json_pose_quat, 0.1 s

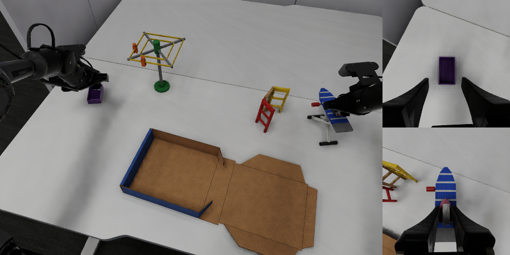R 572 -334 126, 47 17 -87, 35 -94 0, 24. L 512 411 75, 44 18 -88, 36 -93 -1, 62. Camera 5 -61 689, 57 15 -81, 25 -97 0
{"right": {"position": [0.572, -0.334, 0.126], "rotation": [0.044, -0.951, -0.175, -0.253], "gripper": 0.024}, "left": {"position": [0.512, 0.411, 0.075], "rotation": [0.048, -0.954, -0.175, -0.240], "gripper": 0.062}}

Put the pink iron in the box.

{"right": {"position": [0.561, -0.309, 0.145], "rotation": [0.051, -0.945, -0.203, -0.253], "gripper": 0.012}, "left": {"position": [0.510, 0.408, 0.075], "rotation": [0.045, -0.955, -0.172, -0.239]}}
